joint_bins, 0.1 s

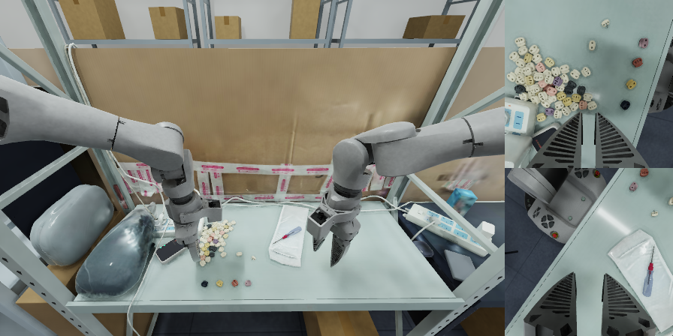R joints 64 -56 -130 -129 13 -31 62, 406 -187 97, 0 0 -100, 83 56 0, 50. L joints -59 44 130 -113 -68 58 -22, 443 200 47, 0 0 -100, -97 -25 0, 22. Base. Camera 50 26 629, 84 0 -55, -1 -100 0

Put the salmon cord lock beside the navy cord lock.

128 128 128 128 128 128 128 107 129 128 130 131 131 125 126 45 128 128 128
